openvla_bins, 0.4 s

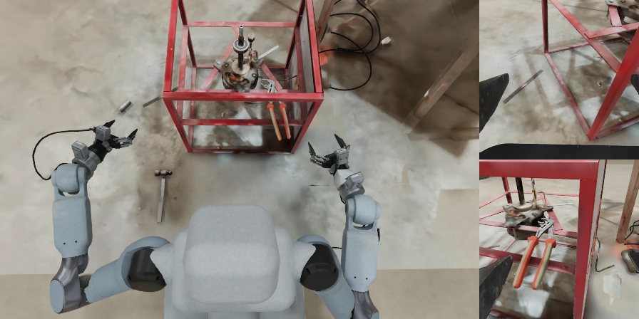R 301 -79 1047, -28 -80 53, 95 -29 6, 101. L -445 -137 1118, 36 -67 65, 92 35 -15, 101. Camera 1514, 1 -31 -95

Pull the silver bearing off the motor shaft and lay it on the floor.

128 128 128 128 128 128 255 152 66 88 152 148 126 255
